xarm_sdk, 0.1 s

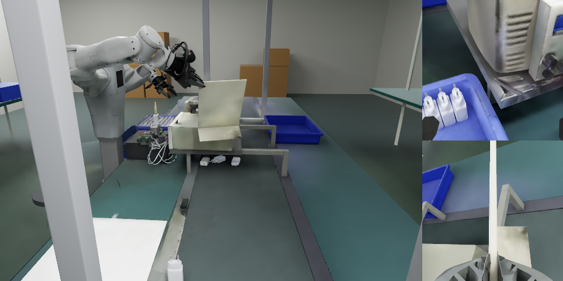R 544 -446 471, 67 50 -55, 19 -83 -53, 4. L 256 404 280, 74 -32 -60, -40 -92 1, 82. Camera 645 -1523 624, -7 94 -32, 100 7 -1
right.set_servo_cartesian([543.9, -446.0, 471.3, -135.9, -40.5, -19.1])
right.set_gripper_position(41)
left.set_servo_cartesian([255.7, 404.2, 280.3, 179.4, -53.5, -22.8])
left.set_gripper_position(850)

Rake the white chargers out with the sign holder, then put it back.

right.set_servo_cartesian([538.1, -476.2, 412.2, -126.8, -35.1, -32.6])
right.set_gripper_position(0)
